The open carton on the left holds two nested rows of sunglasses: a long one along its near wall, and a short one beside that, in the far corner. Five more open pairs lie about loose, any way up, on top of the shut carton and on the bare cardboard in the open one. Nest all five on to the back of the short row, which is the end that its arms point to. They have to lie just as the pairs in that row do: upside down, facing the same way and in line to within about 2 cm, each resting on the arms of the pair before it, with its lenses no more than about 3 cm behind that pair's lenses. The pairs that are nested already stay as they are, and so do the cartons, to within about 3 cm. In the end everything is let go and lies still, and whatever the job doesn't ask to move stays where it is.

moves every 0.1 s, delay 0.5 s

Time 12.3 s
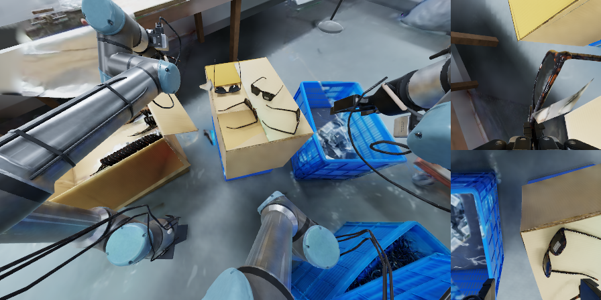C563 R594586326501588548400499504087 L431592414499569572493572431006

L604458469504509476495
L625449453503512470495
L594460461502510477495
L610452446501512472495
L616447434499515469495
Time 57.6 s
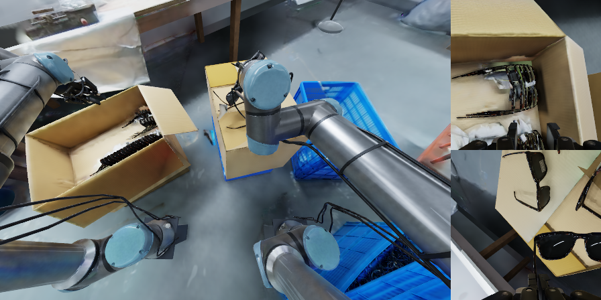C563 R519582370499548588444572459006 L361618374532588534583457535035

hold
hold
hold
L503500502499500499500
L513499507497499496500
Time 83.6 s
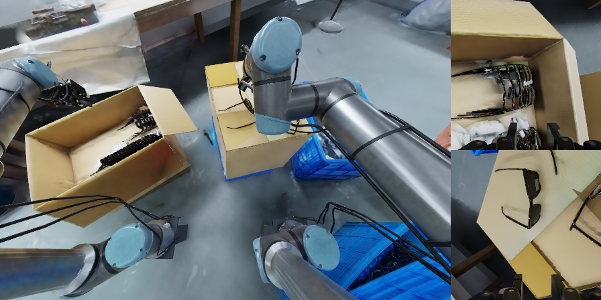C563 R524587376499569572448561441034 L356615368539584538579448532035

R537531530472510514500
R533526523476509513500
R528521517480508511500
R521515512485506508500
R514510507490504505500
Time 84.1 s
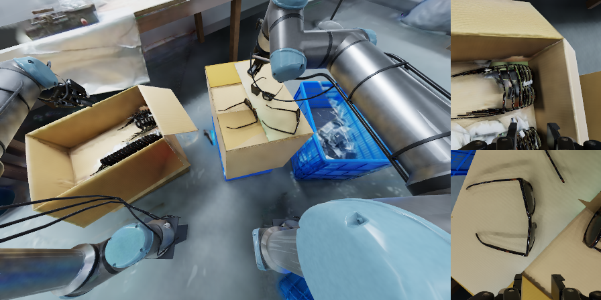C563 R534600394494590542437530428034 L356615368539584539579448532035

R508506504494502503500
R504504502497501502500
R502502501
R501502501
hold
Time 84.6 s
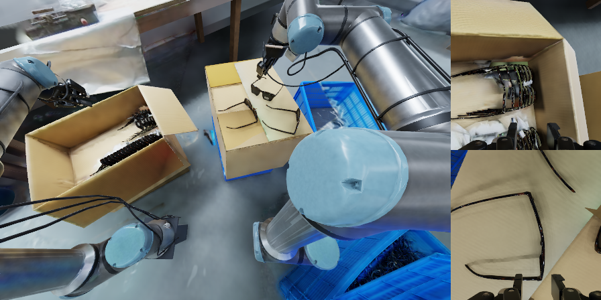C563 R544607401485597521428504430034 L356615368539584539579448532035

hold
R495517498
R485548493
R480563489
R481555489
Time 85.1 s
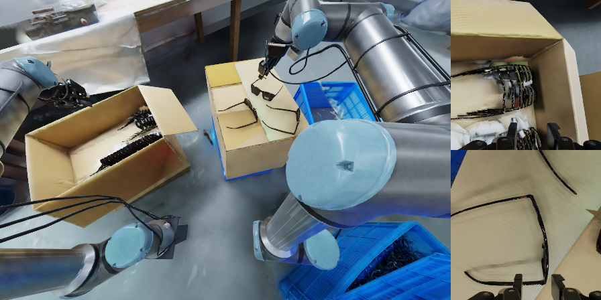C563 R545608402483597517427500431034 L356615368539584539579448532035

R487538491
R492521494
R496510496
R498503498
hold
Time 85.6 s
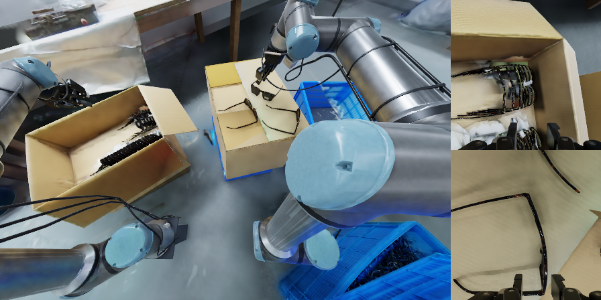C563 R543617401483597517427499431034 L356615368539584539579448532035

R500496500
R501495501
R501496501
R501496501
R501497501
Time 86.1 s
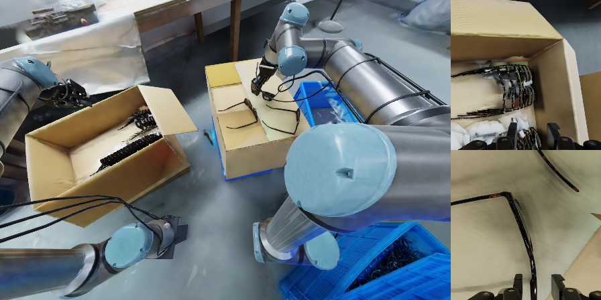C563 R540626399483597517427499431034 L356615368539584539579448532035

hold
hold
hold
hold
R500502500
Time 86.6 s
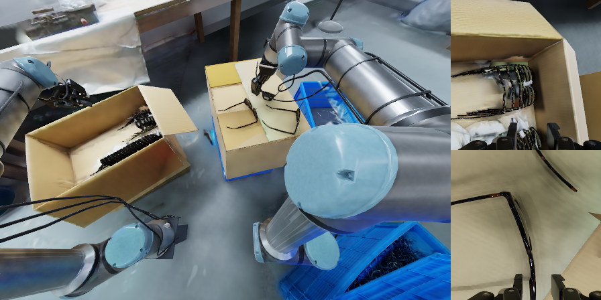C563 R540625399483597517427500431034 L356615368539584539579448532035

R500502500500500499466
R500502500500500499466
R500502500500500499466
R499502500
R499501500500500500480
R499501500500500500493
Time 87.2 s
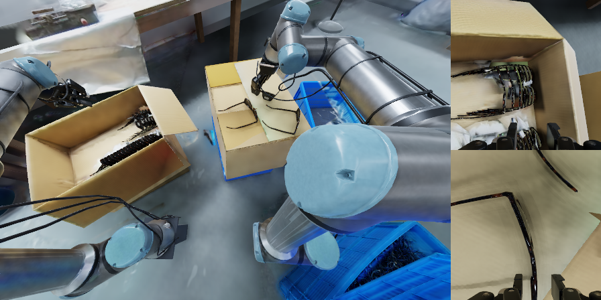C563 R540624399483597517427500431034 L356615368539584539579448532035

R499500500500500500493
R499500500500500500493
hold
hold
hold
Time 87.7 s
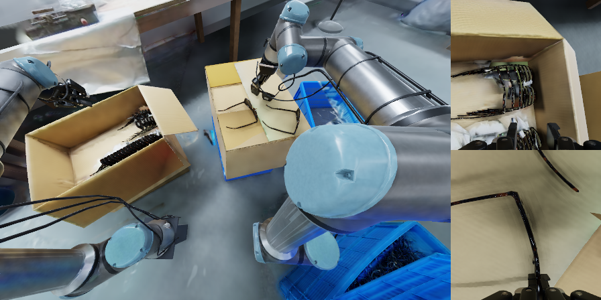C563 R540624399484597517427501431006 L356615368539584539579448532035

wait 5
R502497498499500501493
R504488493497500502493
R509475486495500503493
R514459476493501504493
R517442466491502505493
R519429455489503507493
R520419444488503508493
R518413436487504509493
R516411430487504510493
R512414428488504510493
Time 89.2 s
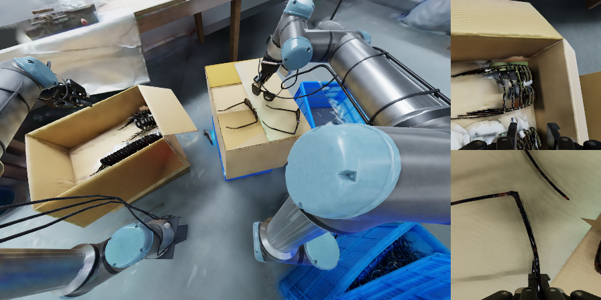C563 R541620396482597513427496431006 L356615368539584539579448532035

R508421431489504509493
R505433440491504508493
R503449453493503506493
R502466469496502504493
R501479482498501502493
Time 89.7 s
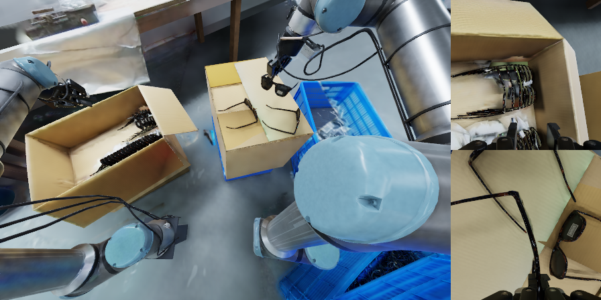C563 R547597380474597501426481436006 L356615368539584539579448532035

R501488490
R501493495
R501496498
R501497499
R501498500
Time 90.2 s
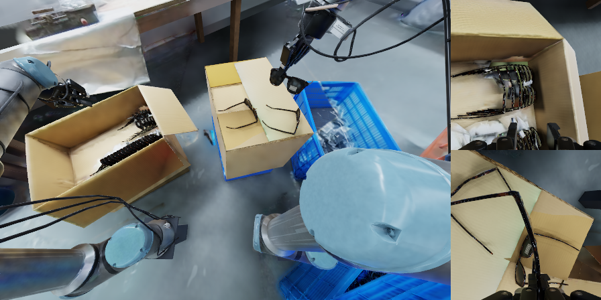C563 R548580364467594493426469440006 L356615368539584539579448532035

hold
hold
hold
hold
R499502498499501502493
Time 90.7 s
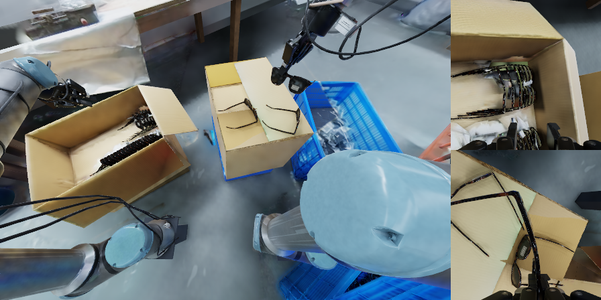C563 R548577362466594492426468441006 L356615368539584539579448532035

R498507490494503506493
R496513480488506512493
R494518467480510520493
R491518459473516529493
R488513455467522536493
R486504457463528543493
R487493466460535548493
R492482480459541550493
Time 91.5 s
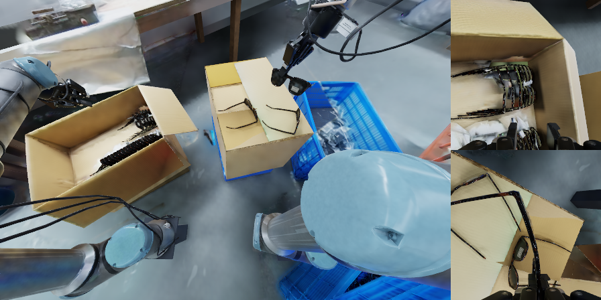C563 R548578361463593491426465443006 L356615368539584539579448532035

R500474496459546550493
R511470512460549548493
R523471524462549545493
R532476532465548540493
R538483534469543534493
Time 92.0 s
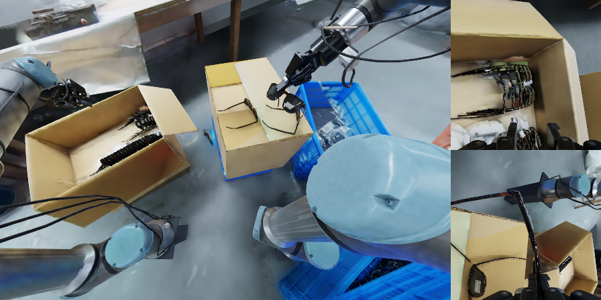C563 R545581347427564476439423480006 L356615368539584539579448532035

R538489532474536527494
R531494525480527520493
R522498516487518513494
R513500510492510507493
R507500505496505504494
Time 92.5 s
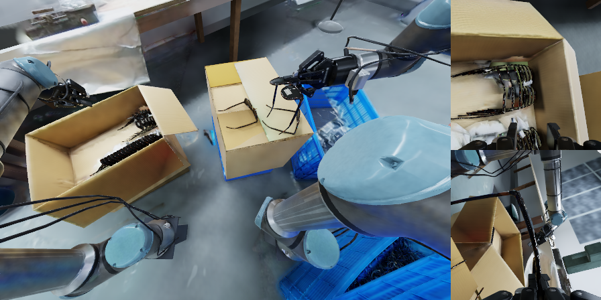C563 R548573349401515504487407535006 L356615368539584539579448532035

R503500502498502502493
hold
hold
L503499503501500499500
L512497511
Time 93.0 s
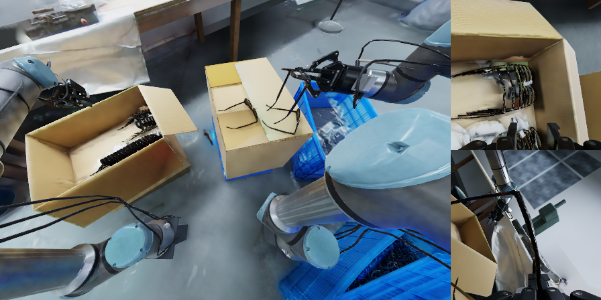C563 R556571356404499528516416551006 L356615368539584539579448532035

L527493522503500498500
L546489535504500496500
L568483547506500494500
L591477556507500492500
L614470561508501490500
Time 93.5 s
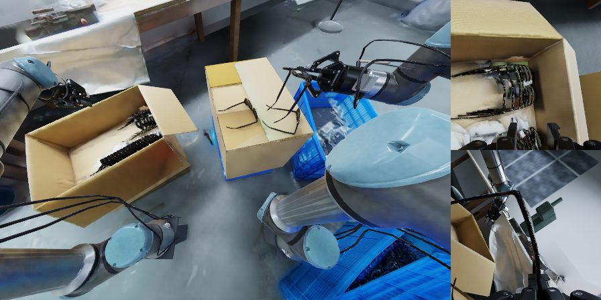C563 R557571357405498530518417552006 L356615368539583539579448532035

L595475547506501491500
L611470545507502489500
L630465541507503486500
L607471530505502488500
L629465526505504485500
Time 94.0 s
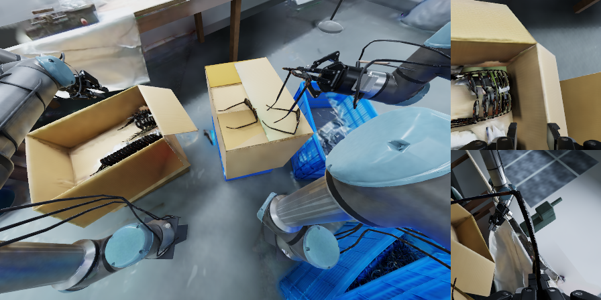C563 R557571357405498530519417552006 L368612378542581542577444530035

L597473516503503489500
L622466510503505485500
L646459500503507481500
L622465497502506484500
L642459485501509480500
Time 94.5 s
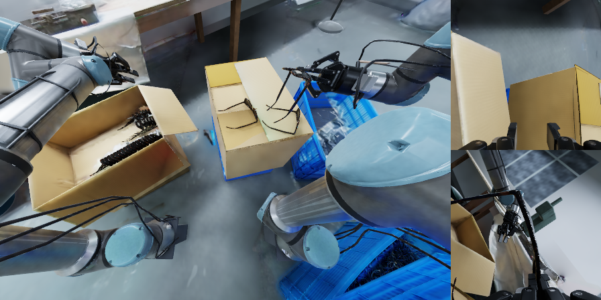C563 R557571357405498530518417552006 L405603394553571547570433524035

L605469484500507485500
L625463471498509482500
L640458455496512479500
L615465460497510483500
L626460444495513480500
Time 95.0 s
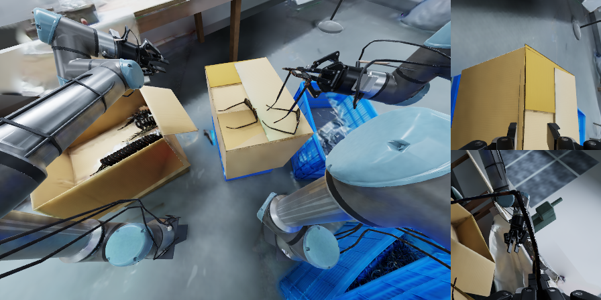C563 R557571357405498530518417552006 L443593397565560546559422518035

L590471455496510485500
L600466440494512483500
L605464426492515482500
L585470438493512486500
L587468427492514485500
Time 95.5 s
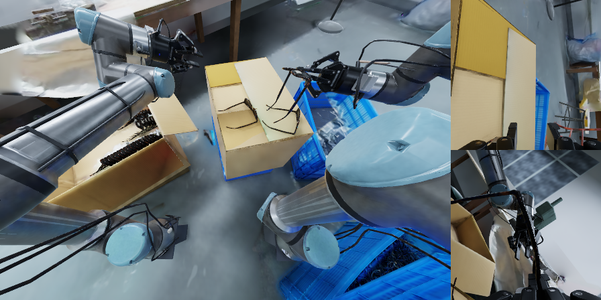C563 R557571357405498530518417552006 L481582389580547538545412515035

L582469422491515485500
L579469417490516485500
L571471418490516486500
L557476428491514489500
L541482444494510492500
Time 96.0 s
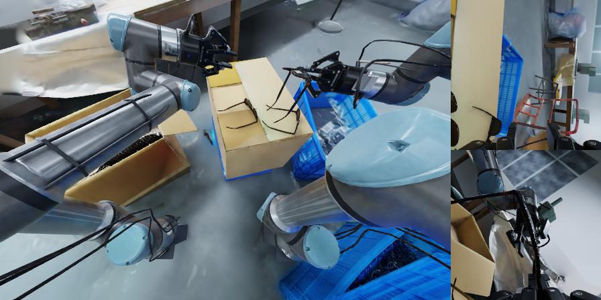C563 R557571357405498530518417552006 L511572371591534524531406516035

L525488463496507495500
L514492478498504497500
L506495489
L503497494
L501498497
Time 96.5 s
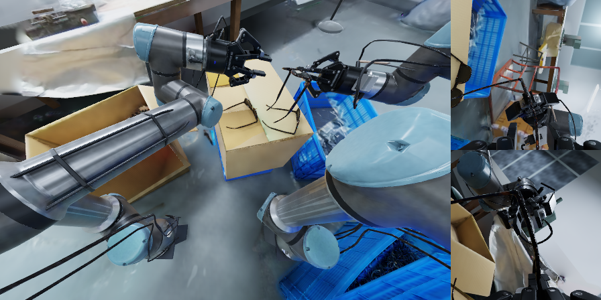C563 R557571357405498530518417552006 L532564350597523508521404520035

L500499498
hold
hold
hold
hold
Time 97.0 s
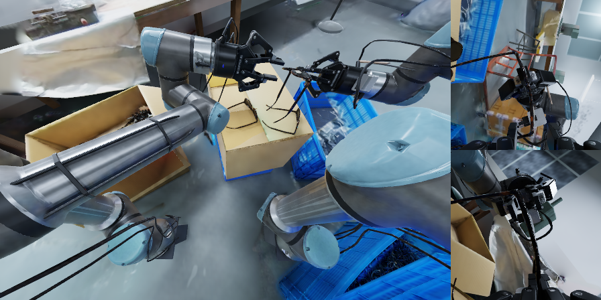C563 R557571357405498530518417552006 L538562342598519502518404522035

hold
L514502502499500501500
L540506503498499501500
L553508504497499502500
L548508503498499501500
L534505502
L520503501
L511502501
L506501501
L503501501
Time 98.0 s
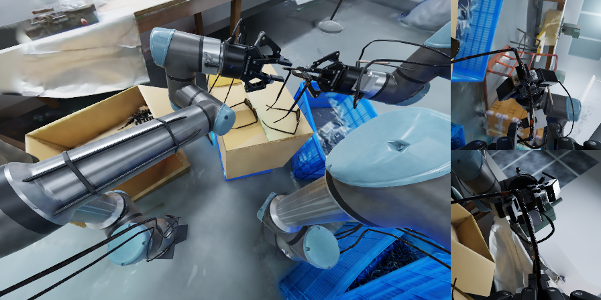C563 R557571357405498530518417552006 L545562341598519502518405524035

hold
hold
hold
L499499500500500500466
L499499500500500500466
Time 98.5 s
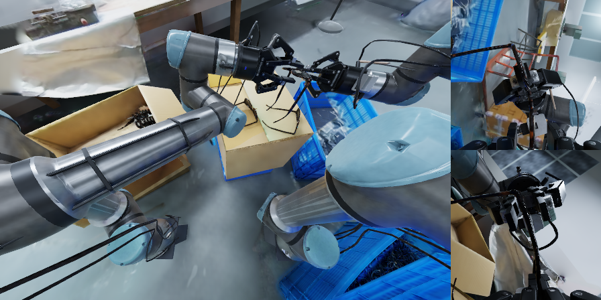C563 R557571357405498530518417552006 L552563342598520502519405524035

L499499500500500500466
hold
L499500500500500500476
L499500500500500500490
hold
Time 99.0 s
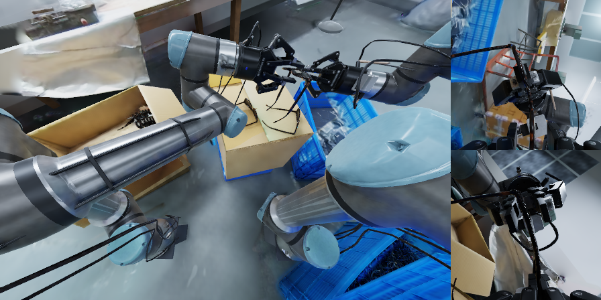C563 R557571357405498530518417552006 L552564342598520502519405524035

hold
hold
hold
hold
hold
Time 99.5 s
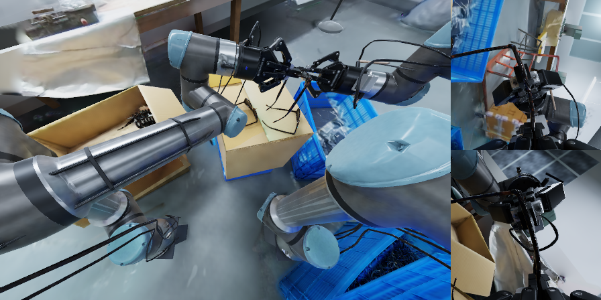C563 R557571357405498530518417552006 L552564342598520502519405525005

hold
R500500500500500500528
R500500500500500500528
R500500500500500500528
R500500500500500500528
R500500500500500500516
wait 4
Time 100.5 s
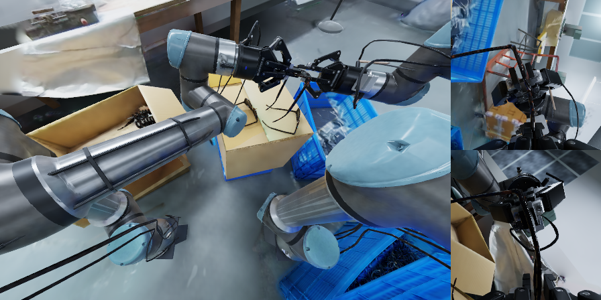C563 R557571357405498530518417552024 L552563342598520502519405525005

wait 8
R511501497
R532501491
R542501487
R538501488
R527501491
R516501495
R508500497
R504500499
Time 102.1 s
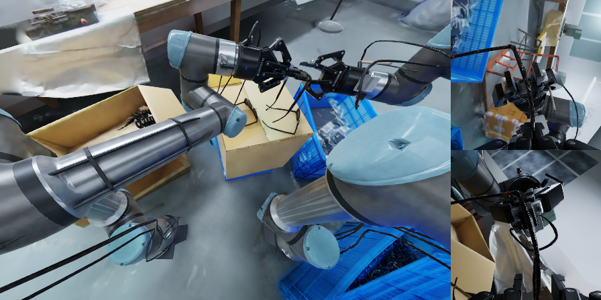C563 R560571356405498530518417552034 L552564342598520502519405525005

hold
hold
hold
hold
hold
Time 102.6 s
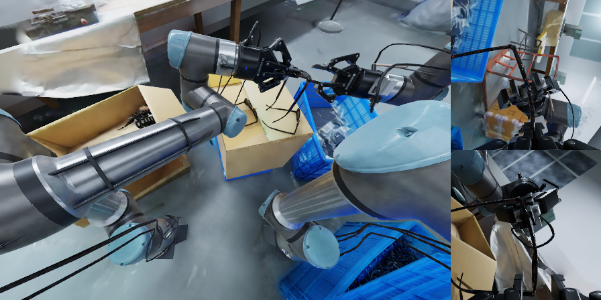C563 R567571353405498530518417552034 L552564342598520502519405525005

L498500503500499501496
L490504514501497502496
L478509530504494504496
L460514548506491507496
L441521567509488511496
L420528583511485514496
L398535594512483518496
L415528574510486515496
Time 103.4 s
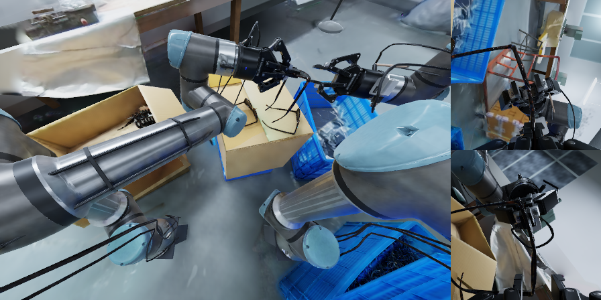C563 R568571353405498530518417552034 L551564343598521503519405525005

L397533577510485517496
L378538577509484520496
L399531560507488516496
L376537561507487520496
L406527542505491515496
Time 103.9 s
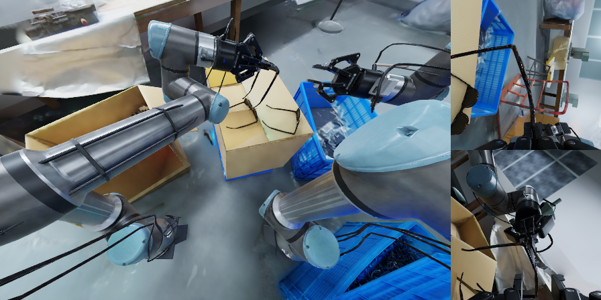C563 R568571353405498530518417552034 L533571363593531518528406519005

L379534543505489518496
L353540540504488522496
L377533530503490518496
L354539523501490521496
L392528513501493515496
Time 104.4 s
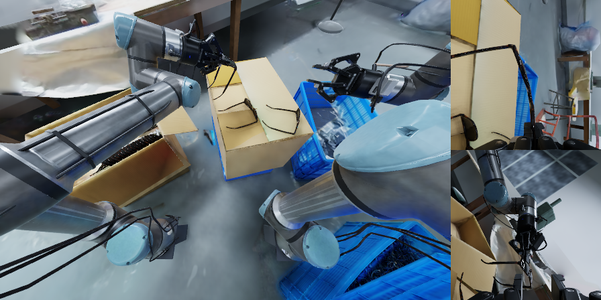C563 R568571353405498530518417552034 L501582385583545534542411516005

L370534504499493518496
L401525500499495513496
L377531491498495516496
L359535479496495517496
L384529480496496514496
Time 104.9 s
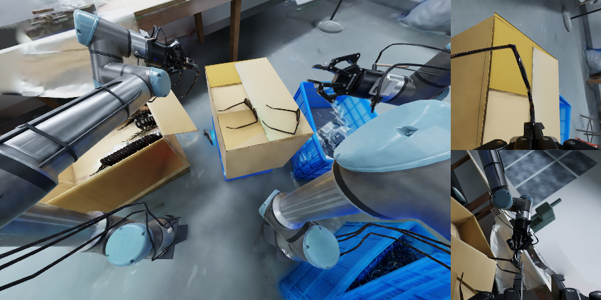C563 R568571353405498530518417552034 L467592395569557544556419518005

L373532467495497515496
L371532456493497514496
L399525462495498511496
L396525453494498511496
L401524447493499510496
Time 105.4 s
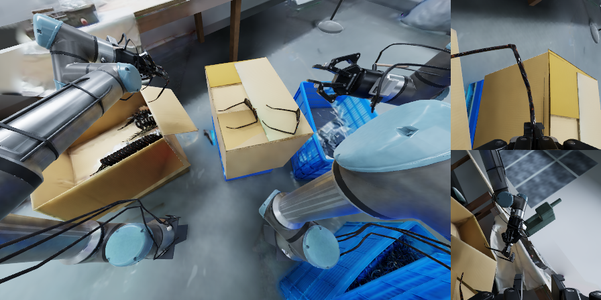C563 R568571353405498530518417552034 L431601396556568547567430523005

L403523441493500509496
L412521441493500508496
L428517447494500506496
L448512459495500504496
L467508473497500502496
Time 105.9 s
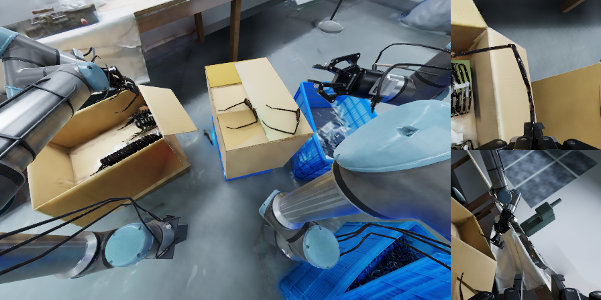C563 R568571353405498530518417552034 L392611384543579544576442529005

L481504484
L490502491
L495500496
L498500498
hold
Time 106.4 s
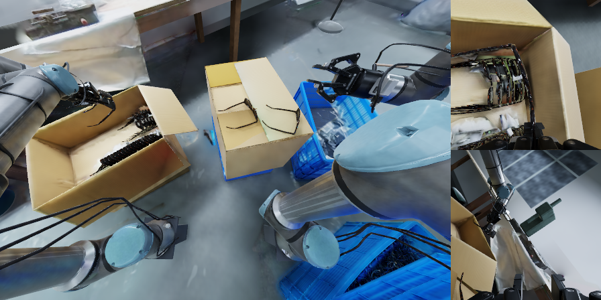C563 R568571353405498530518417552034 L367618369537585538580451533005

hold
hold
hold
L499510504
L495538515
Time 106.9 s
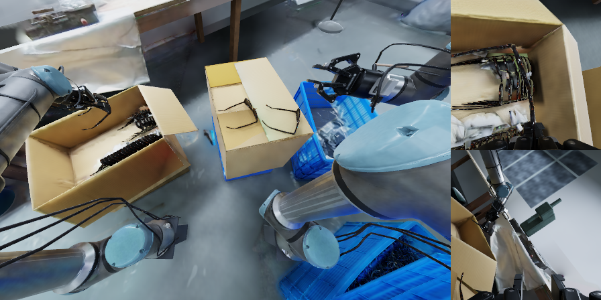C563 R568571353405498530518417552034 L364619366536586537581451533005

L491577526500501501496
L489616533500502501496
L492601527
L494615523
L497612516500502500496
L499599511
L501573506
L502547502
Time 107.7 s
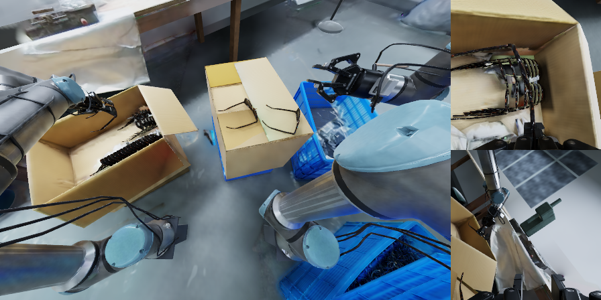C563 R568571353405498530518417552034 L362633371536586537581452533005

L502526501
L501514500
L501507500
L501504500
L501503500
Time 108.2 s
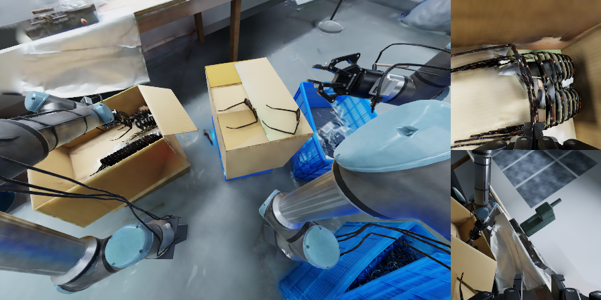C563 R568571353405498530518417552034 L360663376536586537582452531005

hold
hold
hold
hold
hold
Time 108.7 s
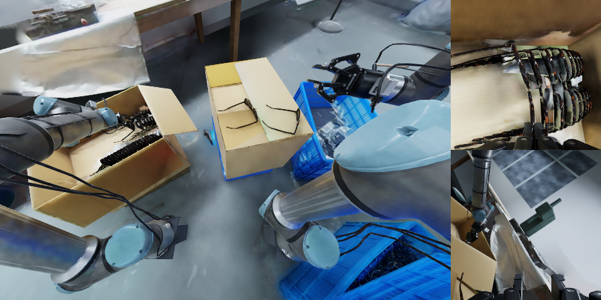C563 R568571353405498530518417552034 L360667376536586537582452531005

L501502501
L503505502
L504508503
L505510503500500501496
L505512504
L505513505
L505512505
L505512505
L504510504
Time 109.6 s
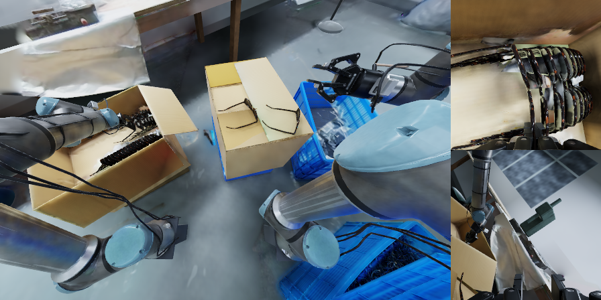C563 R568571353405498530518417552034 L361668376537586537582452531005

L503508503
L502506502
L501504501
L501502501
hold
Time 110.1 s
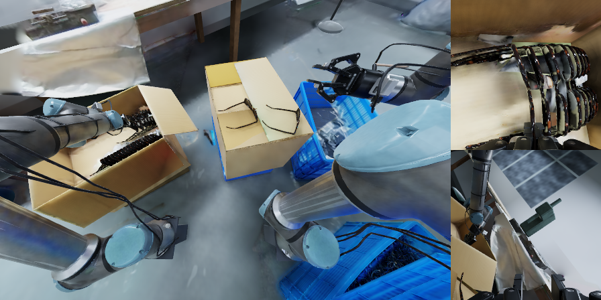C563 R568571353405498530518417552034 L363672378536586537582452531005

L500501500500500500514
L500500500500500500506
L499500500500500500506
L499500500500500500506
hold
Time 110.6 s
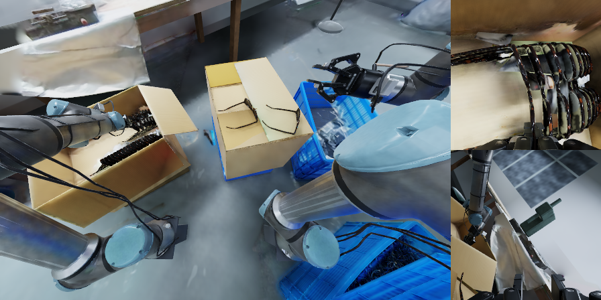C563 R568571353405498530518417552034 L364674379536586537582452531005

hold
hold
hold
hold
hold
